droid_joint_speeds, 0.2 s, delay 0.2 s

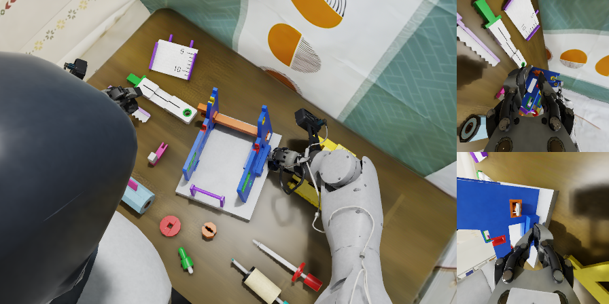R joints -26 -58 9 -56 20 -12 54, 475 -89 42, 2 71 -70, 28 -68 -68, 0. L joints 101 -30 -70 -127 -48 23 24, 391 247 153, 79 -21 -58, 50 -32 80, 21. Camera 113 -203 1105, 28 19 -94, 55 -83 0

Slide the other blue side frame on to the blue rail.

[0.04, 0.05, -0.02, -0.04, -0.06, 0.04, 0.00, 1.00, 0.00, 0.00, 0.00, 0.00, 0.00, 0.00, 0.00, 0.83]
